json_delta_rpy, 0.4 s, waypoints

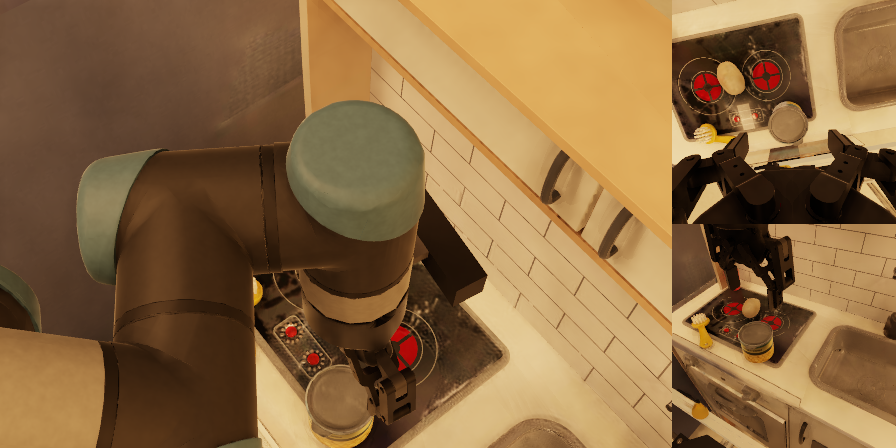R 333 -57 132, 1 0 -100, -15 -99 0, 85. Camera 156 -264 814, 31 40 -86, 79 -61 0

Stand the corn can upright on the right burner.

{"arm": {"position": {"x": -11.1, "y": -0.6, "z": -86.6}, "rotation": {"roll": -0.1, "pitch": 0.3, "yaw": 9.0}}}
